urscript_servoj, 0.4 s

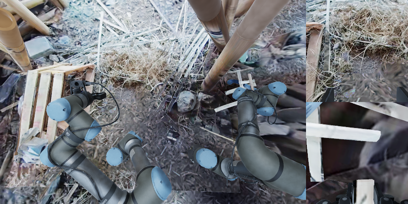R joints -116 -100 -109 -59 90 45, 411 -659 138, 2 -4 -100, -95 -32 -1, 30. L joints -45 -53 -108 -85 71 40, 377 369 442, 51 2 -86, 1 -100 -1, 87. Camera 144 13 1141, 25 4 -97, 1 -100 -4
servoj([-2.0296, -1.7452, -1.9081, -1.0247, 1.5735, 0.7821]) # right
rq_move(168) # right
servoj([-0.7845, -0.9305, -1.8876, -1.4912, 1.2410, 0.7021]) # left
rq_move(1) # left

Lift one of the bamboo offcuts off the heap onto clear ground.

servoj([-2.0211, -1.8425, -2.0427, -0.8076, 1.5653, 0.8515]) # right
rq_move(254) # right
